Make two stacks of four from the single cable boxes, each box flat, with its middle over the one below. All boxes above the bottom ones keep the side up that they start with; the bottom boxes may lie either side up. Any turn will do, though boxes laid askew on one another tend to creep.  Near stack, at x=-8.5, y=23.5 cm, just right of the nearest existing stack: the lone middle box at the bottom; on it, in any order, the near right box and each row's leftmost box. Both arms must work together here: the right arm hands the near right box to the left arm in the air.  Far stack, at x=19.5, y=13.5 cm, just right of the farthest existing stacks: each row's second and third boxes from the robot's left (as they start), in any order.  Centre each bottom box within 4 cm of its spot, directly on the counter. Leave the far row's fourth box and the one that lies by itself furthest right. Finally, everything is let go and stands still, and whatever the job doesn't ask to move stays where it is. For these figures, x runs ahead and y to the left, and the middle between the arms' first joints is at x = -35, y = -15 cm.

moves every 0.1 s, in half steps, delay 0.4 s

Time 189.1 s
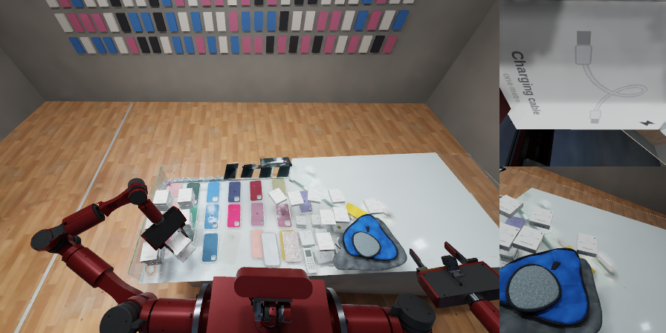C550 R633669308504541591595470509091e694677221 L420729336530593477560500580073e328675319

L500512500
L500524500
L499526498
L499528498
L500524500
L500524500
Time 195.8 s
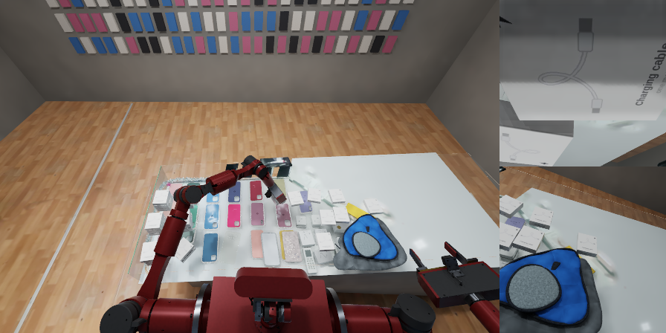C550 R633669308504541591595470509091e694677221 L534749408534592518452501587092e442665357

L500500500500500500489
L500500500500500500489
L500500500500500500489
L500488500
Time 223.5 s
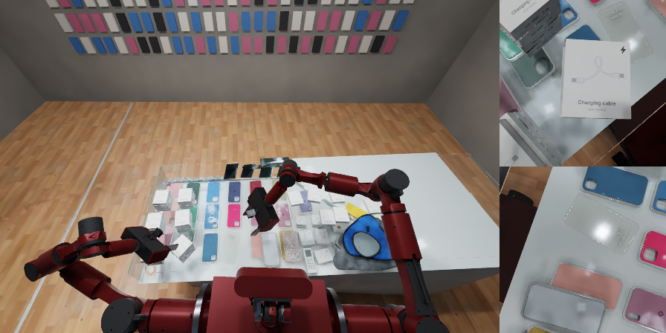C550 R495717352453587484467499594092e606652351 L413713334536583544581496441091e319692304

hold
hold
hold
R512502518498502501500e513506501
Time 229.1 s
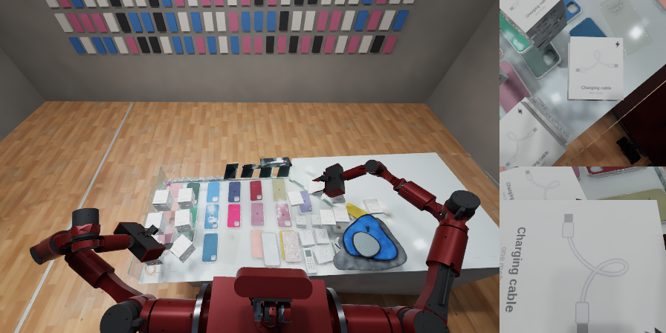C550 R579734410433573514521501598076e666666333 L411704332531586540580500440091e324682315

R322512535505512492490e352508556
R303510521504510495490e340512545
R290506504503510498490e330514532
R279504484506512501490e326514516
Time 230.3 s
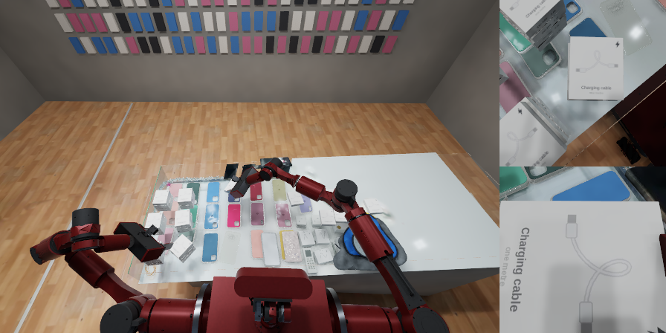C550 R472738416444576533547496588073e580672353 L411704332531586540580500440091e324682315

R481500486e487502494
R496500498
hold
hold
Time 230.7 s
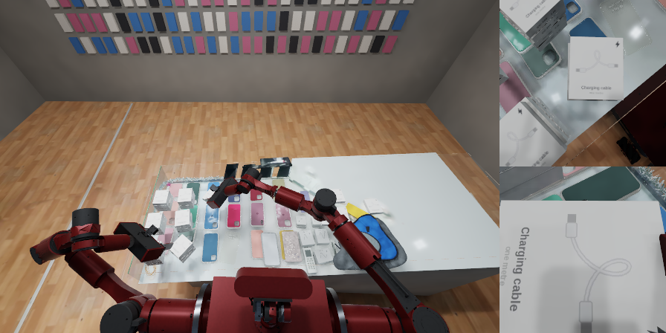C550 R444737401440572535550499587073e561674345 L411704332531586540580500440091e324682315

hold
R500512500
R500524500
R500528500
R499528498
R499528498499500503490
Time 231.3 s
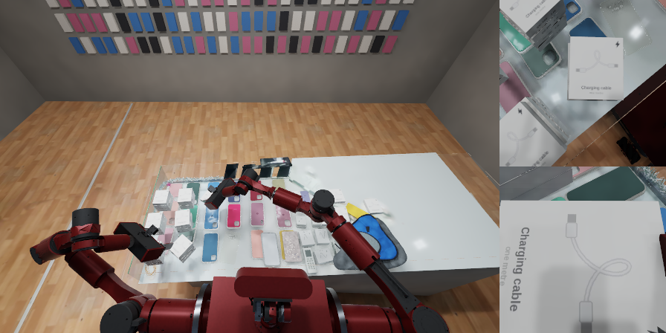C550 R443737400440572535550500586073e559675344 L411704332531586540580500440091e324682315

R501528497
R501526497
R500518500
R500516500
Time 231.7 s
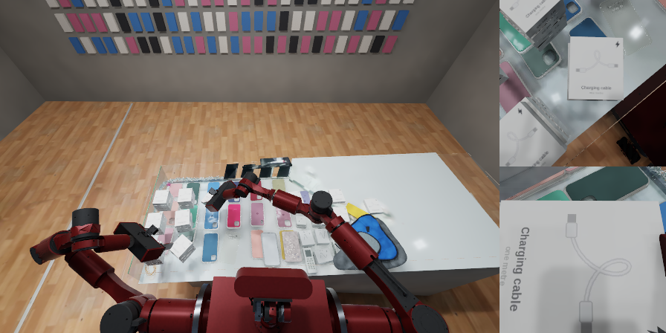C550 R443743400440572535550500586073e559678345 L411704332531586540580500440091e324682315

R499512498
R500508500
R501502502500500500520
R500500500500500500520
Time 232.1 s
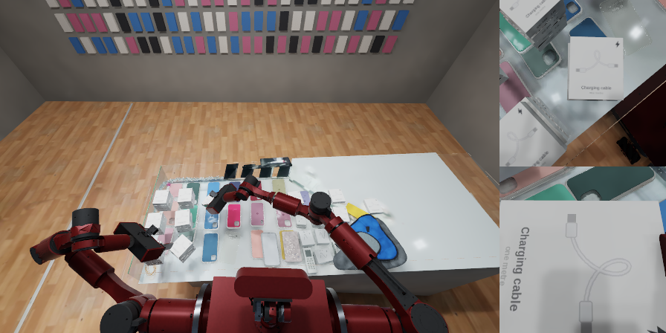C550 R443747400439571535550501586073e559681345 L411704332531586540580500440091e324682315

R500500500500500500507
hold
hold
hold
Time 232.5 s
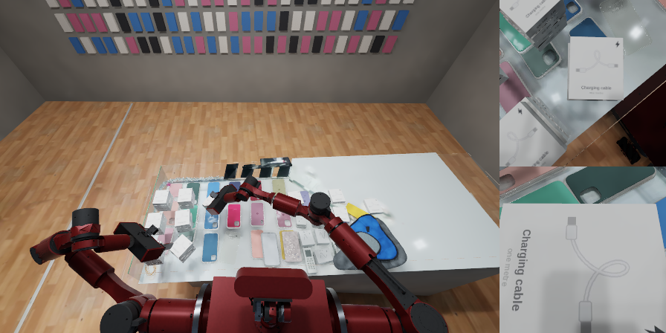C550 R443749400439571535550501586089e559682345 L411704332531586540580500440091e324682315

R500488500
R500476500
R500472500
R500472500
R500472500
R500476500
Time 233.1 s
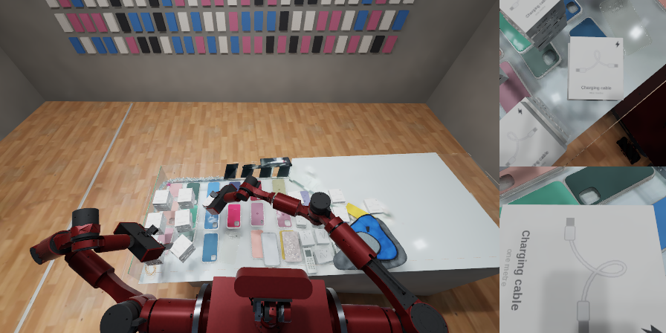C550 R443748400440571535550500586092e559681345 L411704332531586540580500440091e324682315

R500476500
R500474500
R500472500
R501472502
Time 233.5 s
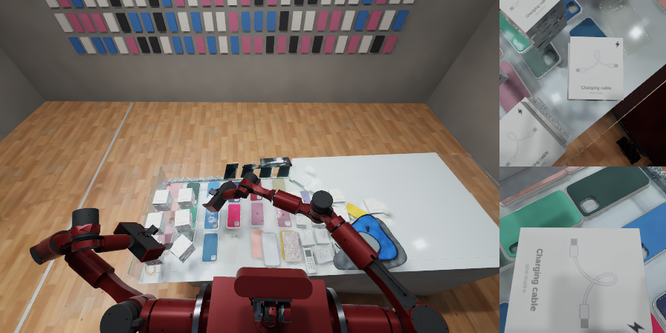C550 R443742400440571535550500586092e559678345 L411704332531586540580500440091e324682315

R501472502
R500476500
R500488500
hold
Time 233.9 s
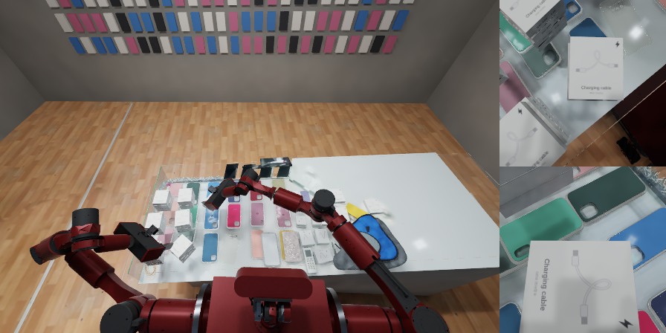C550 R443736400440571535550500586092e560674344 L411704332531586540580500440091e324682315

hold
hold
R508500505e504500502
R531502518501498497500e522498512
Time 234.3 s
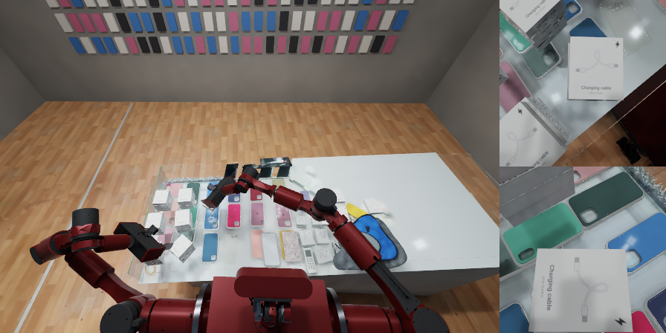C550 R443732400439571535550500586092e560672344 L411704332531586540580500440091e324682315

R565504537503496493500e548496522
R596508552503494491500e573492531
R625510559501492490500e595490536
R655512561500492488500e621490536
R678512556501490487500e640488531
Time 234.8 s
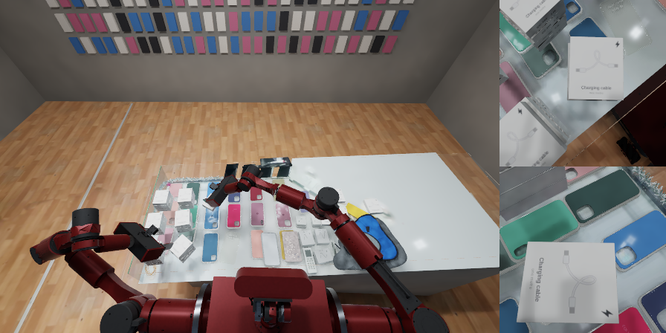C550 R445732401440572535550500587092e562672345 L411704332531586540580500440091e324682315

R697514546500488488500e657488521
R708516529496488491500e667488508
R721514513496488493500e678488491
R722514489497484495500e683490473
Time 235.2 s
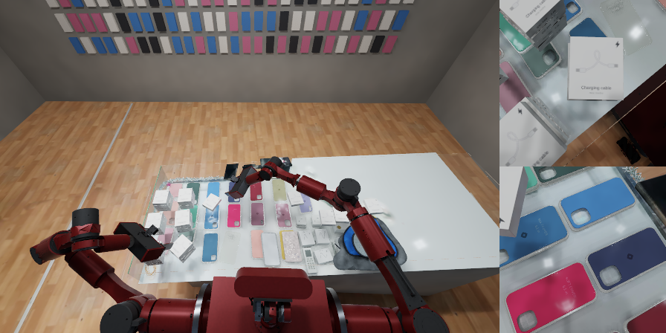C550 R476735414444577531542494590092e586670353 L411704332531586540580500440091e324682315

R714512465493484497500e678494455
R704510446493486500500e672498438
R685506429494486506500e662500423
R669502416494486509500e651502409
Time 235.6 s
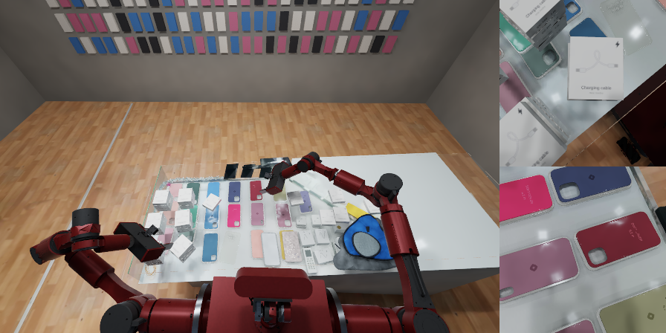C550 R514738419446581525532492594092e617667355 L411704332531586540580500440091e324682315

R647500406495486510500e633504404
R622496406497488514500e615508401
R597492410499490513500e594508405
R575492417499492513500e573508414
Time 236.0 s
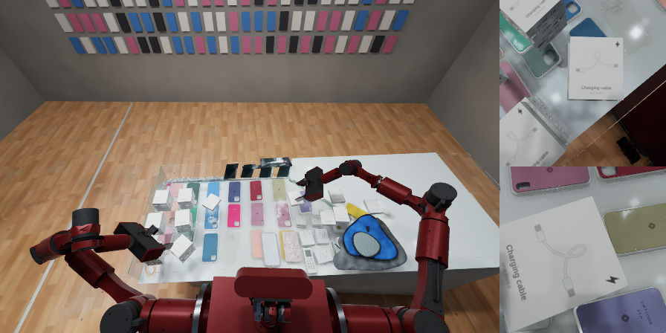C550 R562741405443581513517497598092e657667340 L411704332531586540580500440091e324682315

R556492432500496512500e557508427
R539492450499498510500e540506445
R520496472e521504470
R509498492e507502488
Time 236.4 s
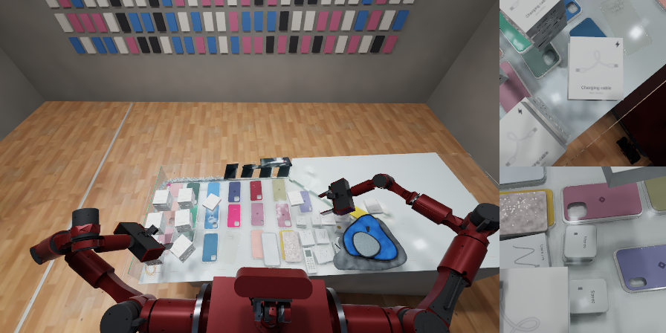C550 R586740385435576506508499600092e679668321 L411704332531586540580500440091e324682315

hold
hold
hold
hold
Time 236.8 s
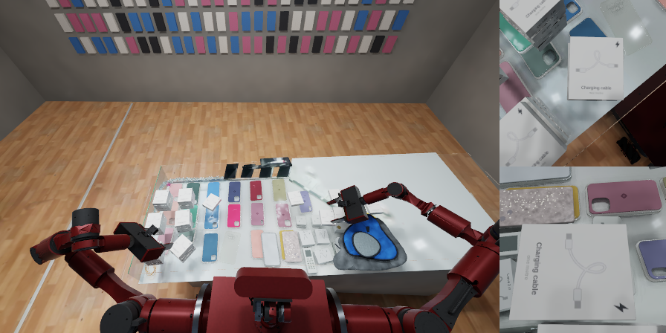C550 R593739376431572504506500600092e687669310 L411704332531586540580500440091e324682315

R494512499
R491522497
R489526498
R489526498500498500500
R491522497
R494518499
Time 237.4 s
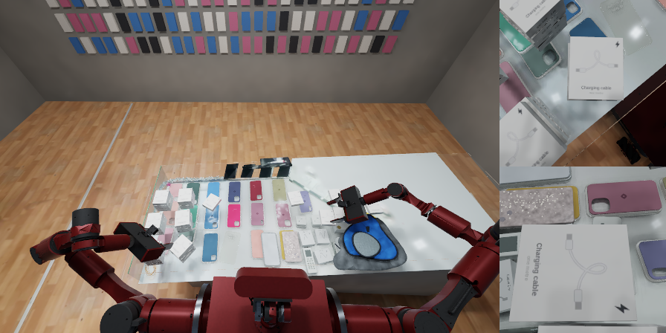C550 R593739376431572504506500600092e687669310 L411704332531586540580500440091e324682315

R497518499
R500518500
R500518500
R500514500
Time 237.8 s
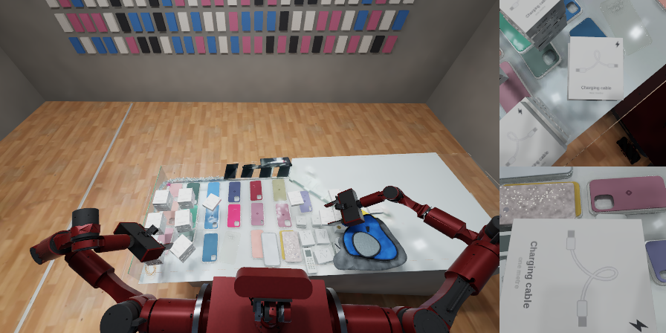C550 R591745375431572504505500600092e687672312 L411704332531586540580500440091e324682315

R500510500
R500506500502500499469
R500502500502500499469
R500500500500500500484
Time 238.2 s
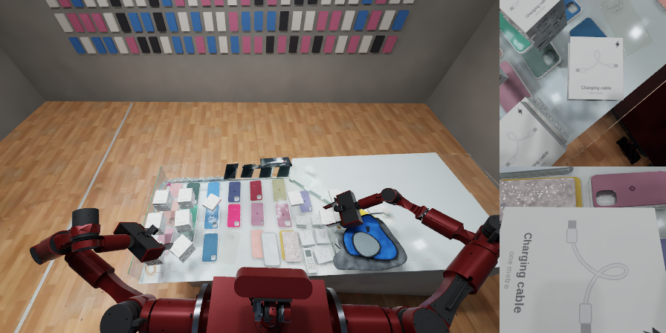C550 R590748375431572503505500600092e686673312 L411704332531586540580500440091e324682315

R500500500500500500484
R500500500500500500484
R500488500
R500476500
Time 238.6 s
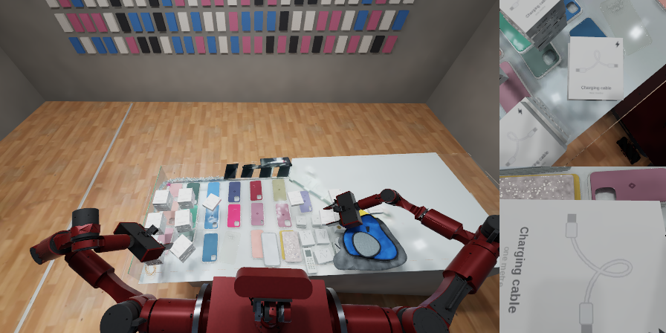C550 R591749375431572504505500600078e686674313 L411704332531586540580500440091e324682315

R500472500
R500472500
R498472501
R500472500
R500480500
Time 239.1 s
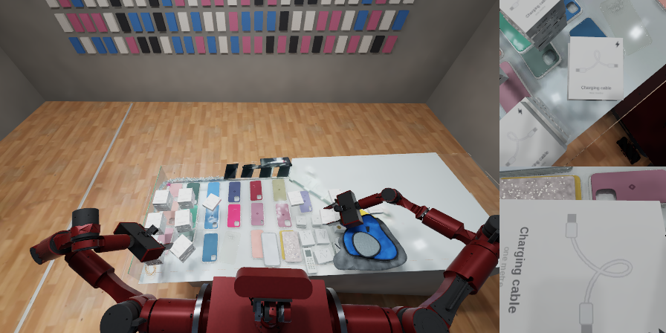C550 R591747375431573504505500600078e686672312 L411704332531586540580500440091e324682315

R500480500
R500474500
R499470503
R498470501
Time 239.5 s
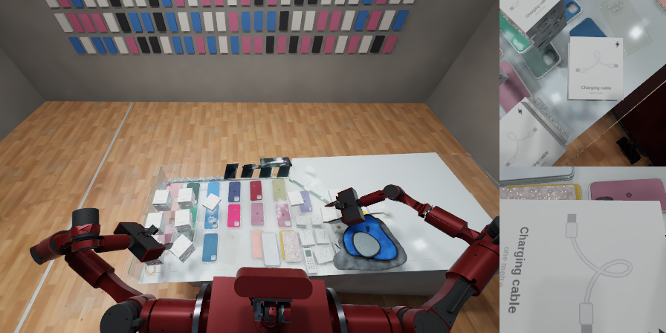C550 R591741375431573504505500600078e686670311 L411704332531586540580500440091e324682315

R500472500
R500472500
R500480500
R500492500
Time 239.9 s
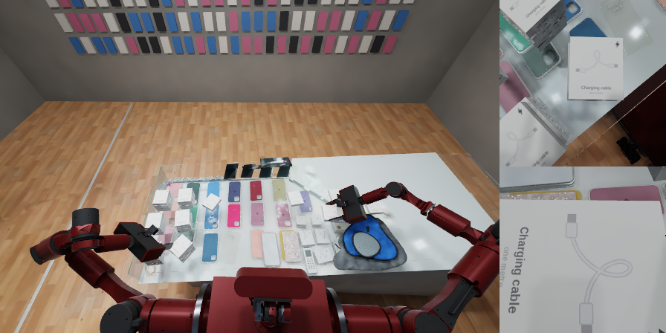C550 R591736375431573503505500600078e686668311 L411704332531586540580500440091e324682315

hold
hold
hold
R496502505e497500507
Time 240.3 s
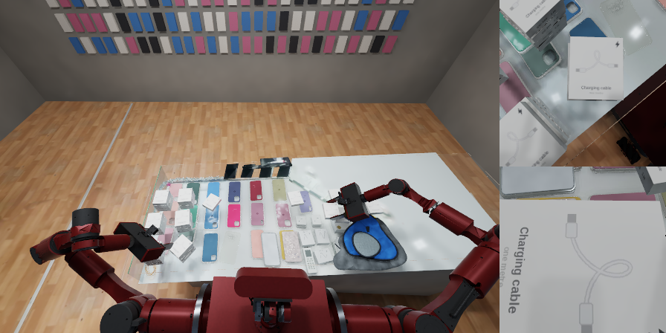C550 R590732375431573503505500600078e686666310 L411704332531586540580500440091e324682315

R486506523499502496490e486500523
R472512545499504491490e469498544
R455516563502506489490e452494565
R437518579503508486490e434494579
R415518589503510486486e414498592
R389518597506512487486e394502598
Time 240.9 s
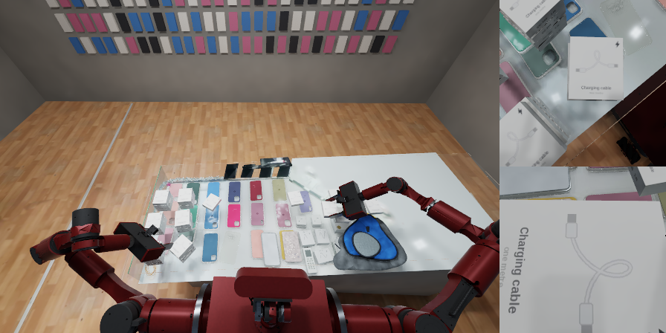C550 R589732378433574504506500600078e683665314 L411704332531586540580500440091e324682315

R369518595506512487486e377506597
R346514589506514491490e360512594
R322514575507514496490e346516582
R304512561506514498490e332520569
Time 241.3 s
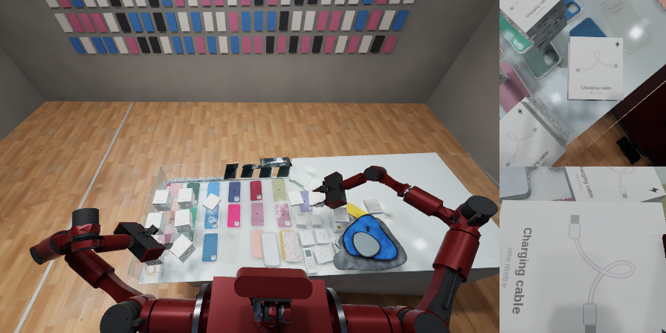C550 R577735393440579509513498599076e672665328 L411704332531586540580500440091e324682315

R286508542507516503490e321526555
R281506519506514506490e320528536
R279506499504514509490e320530517
R286504475502514511490e328530500
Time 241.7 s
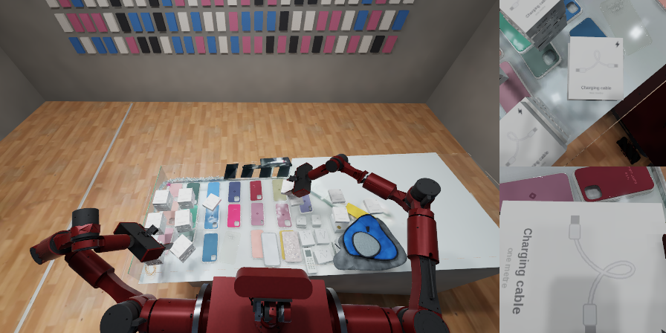C550 R540738415447582521526492596076e638667349 L411704332531586540580500440091e324682315

R295502457500512512490e337528485
R317502447497510514490e355524473
R338502439496508512490e373522466
R362502435497508509490e392518463
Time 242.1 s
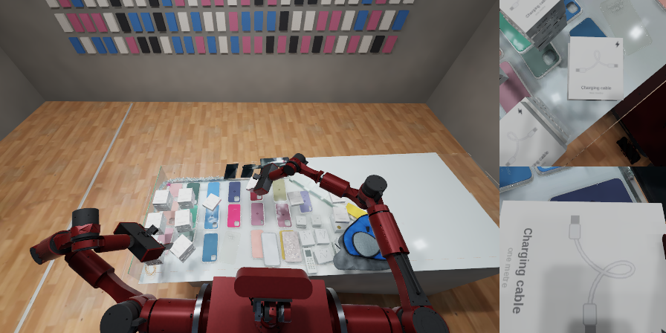C550 R494739419447579531539491591076e601673356 L411704332531586540580500440091e324682315

R392500444498506508490e418514465
R423500455498504508490e442510473
R456500474e469504485
R485500491e487502494
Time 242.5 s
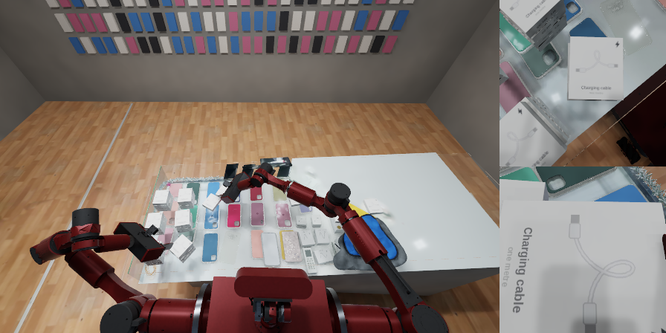C550 R457740408442574534548496588076e572678351 L411704332531586540580500440091e324682315

R496500498
hold
hold
hold
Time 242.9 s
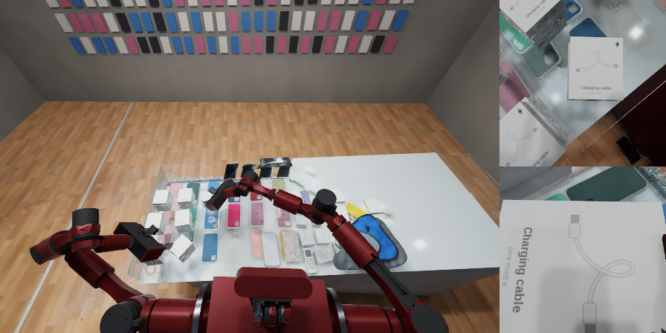C550 R443739400440572535550500586076e560680346 L411704332531586540580500440091e324682315

R500512500
R499524498
R499518498
R499512498
R500514500
R500510500
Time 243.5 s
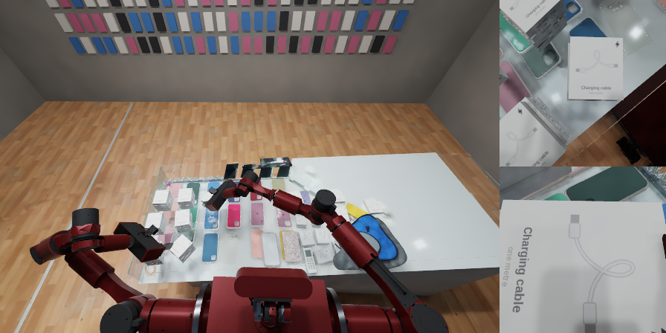C550 R443741401440572535550500586076e560681345 L411704332531586540580500440091e324682315

R500508500
R500504500500500500517
R500502500500500500517
R500500500500500500508
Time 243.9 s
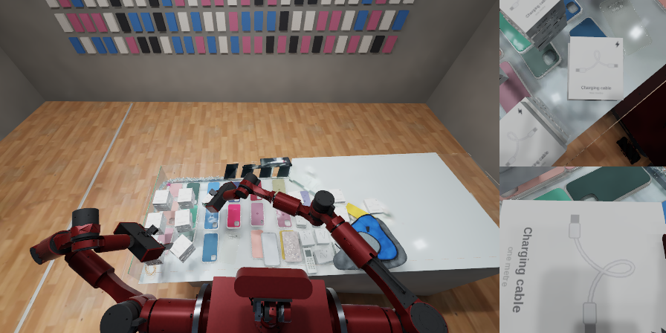C550 R443744400440572535550500586076e560683346 L411704332531586540580500440091e324682315

hold
hold
hold
R500488500
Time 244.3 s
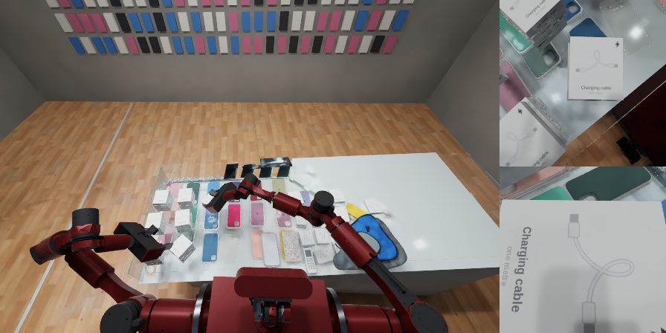C550 R443745400440572535550500586092e560683346 L411704332531586540580500440091e324682315

R499476498
R500472500
R500472500
R500472500
R500472500
R500478500
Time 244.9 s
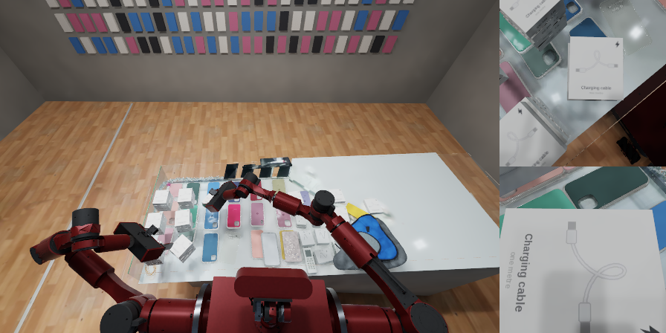C550 R443742401440572535550500586092e560682345 L411704332531586540580500440091e324682315

R500476500
R500474500
R500472500
R500472500
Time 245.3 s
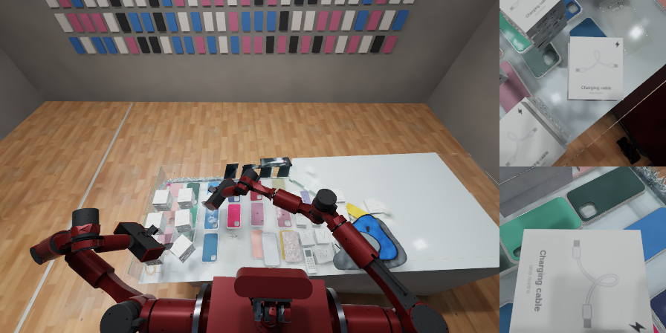C550 R443737400440572535550500586092e560679345 L411704332531586540580500440091e324682315

R501472502
R500472500
R500478500
R500490500
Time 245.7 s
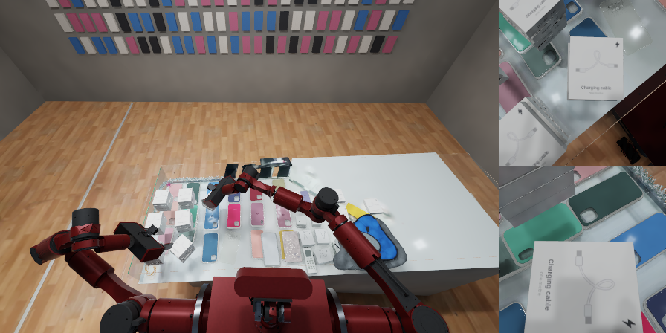C550 R443732400440572535550500586092e560676345 L411704332531586540580500440091e324682315

hold
hold
hold
hold
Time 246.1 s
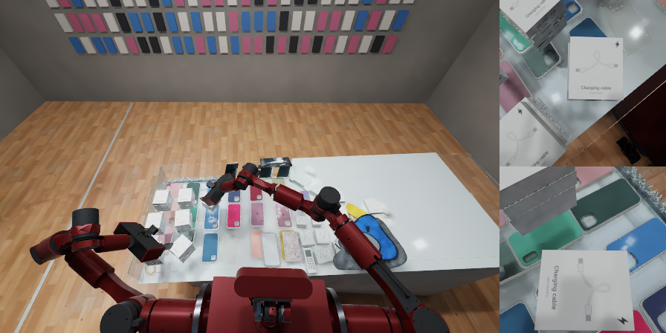C550 R443726400440572535550500586092e560673344 L411704332531586540580500440091e324682315

R509502506e504500502
R529502519501498497500e521498510
R557504537503496493500e539498520
R586508551503496491500e564496528
R615510563503494491500e584494533
R640514568502492489500e607492535
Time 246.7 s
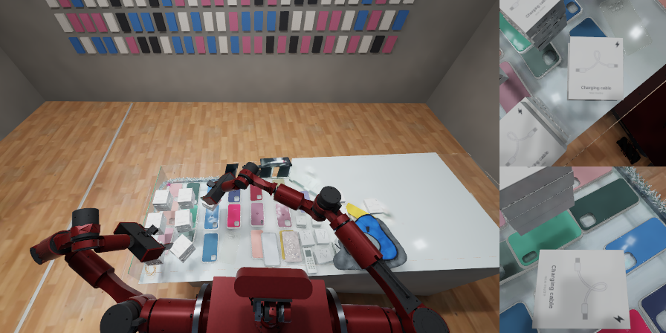C550 R444726401440572535550500587092e562672345 L411704332531586540580500440091e324682315

R669518569501490487500e623492532
R688520561501490487500e641492525
R702522550500490488500e651494516
R717526533497488488500e663494501
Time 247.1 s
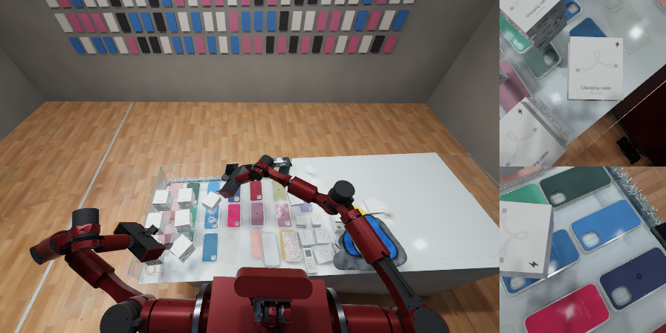C550 R461727410443574534546495589092e573671350 L411704332531586540580500440091e324682315

R726528513495486492500e670496487
R727528493494486494500e674496470
R722528470493486497500e670498453
R710524449491486501500e662500437
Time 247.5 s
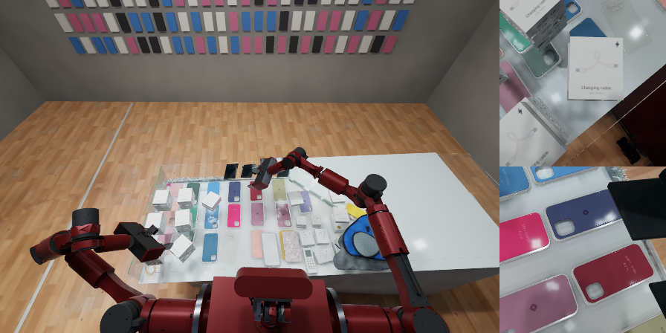C550 R505733423448580529535489593092e606670355 L411704332531586540580500440091e324682315

R699520435491488504500e653502424
R679518419493488507500e641504413
R659514410493488512500e628506404
R633510408494490513500e609508403
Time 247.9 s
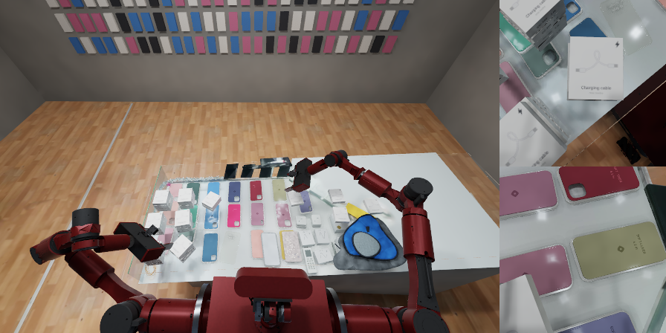C550 R546738421449583520524491597092e638669350 L411704332531586540580500440091e324682315

R613506410497492514500e594508403
R589502413498492516500e577506409
R571498422498496516500e562506416
R552498440500498512500e544506433
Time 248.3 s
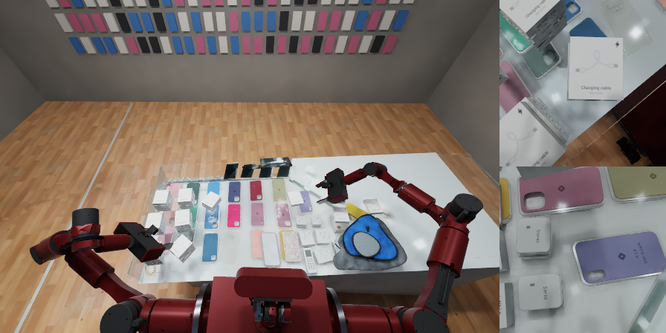C550 R588742402442581509512498599092e671670330 L411704332531586540580500440091e324682315

R535498455500498507500e530506451
R519498474499498506500e516504473
R507500488e507500488
hold
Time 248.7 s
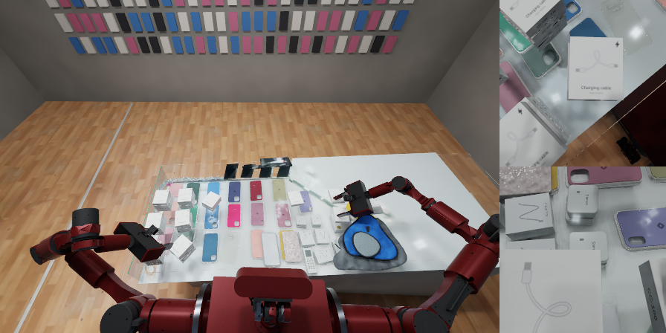C550 R606743384433574505506500600092e686671312 L411704332531586540580500440091e324682315

hold
hold
hold
R490506499502502499500
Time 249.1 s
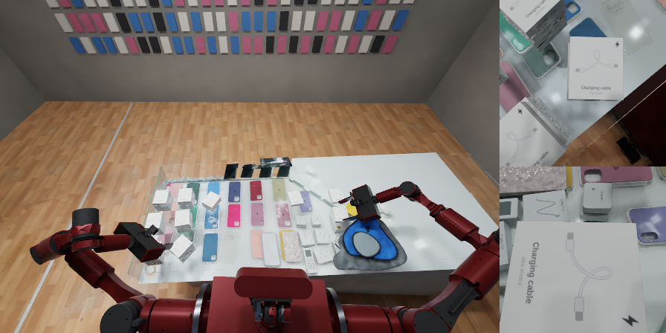C550 R609742379431572504505500600092e690672307 L411704332531586540580500440091e324682315

R480514499
R479516497500502500500
R484512498
R493512500
R498514501
R500518500
